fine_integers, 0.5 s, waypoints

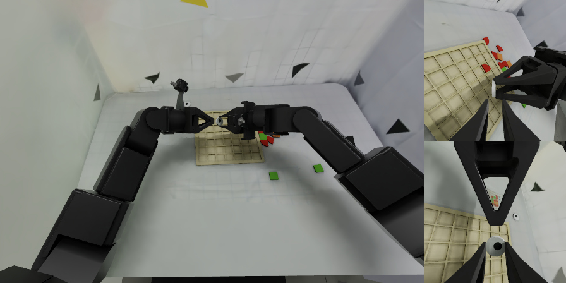R 554 -5 94, 32 82 -47, 82 1 57, 23. L 545 36 109, 33 -82 -48, -47 -58 67, 16. Base. Camera 220 24 555, 50 0 -87, 0 -100 0
55443,-521,9405,-14516,-20362,-14521,2295,54492,3632,10878,21088,-3476,6573,1647,0,0,0

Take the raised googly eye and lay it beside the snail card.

55479,-542,9552,-14486,-20386,-14554,1218,54615,3550,10547,21114,-3417,6570,2306,-21,-4,-4
